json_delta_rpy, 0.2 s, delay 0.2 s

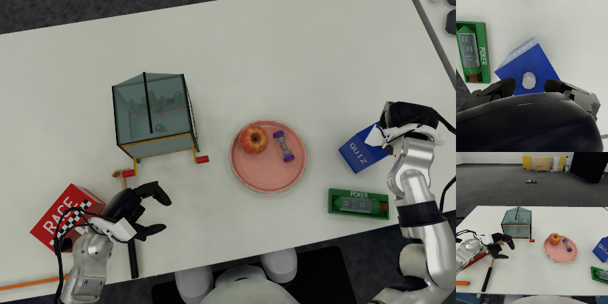R 346 -375 150, 2 -1 -100, 97 -24 2, 37, tips -20 60 131, -21 104 125, -47 35 52. L 267 132 126, -26 -77 -58, 95 -33 1, 38, tips 21 60 133, 18 102 131, 49 36 55. Camera 181 6 755, 30 -5 -95, -18 -98 0

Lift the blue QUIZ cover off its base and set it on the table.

{"right": {"position": {"x": -0.2, "y": -0.2, "z": -5.0}, "grip": 0.45}, "left": {"grip": 0.46}}
